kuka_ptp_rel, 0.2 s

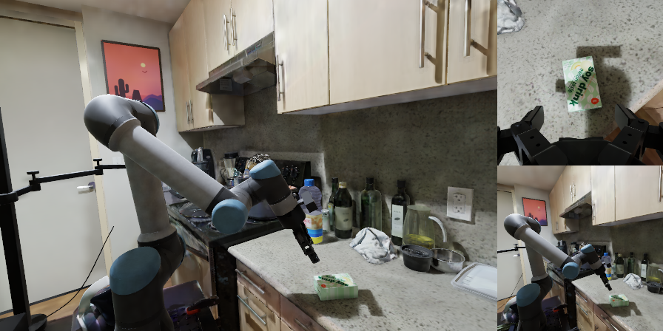R joints -212 -97 135 -156 -84 1, 472 -109 134, 44 -16 -88, -50 -86 -10, 85. Camera 21 -655 476, 42 90 -11, 90 -43 -6

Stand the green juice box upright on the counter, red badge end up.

PTP_REL {A1 -1.11, A2 2.54, A3 3.65, A4 -9.93, A5 0.85, A6 -2.40}
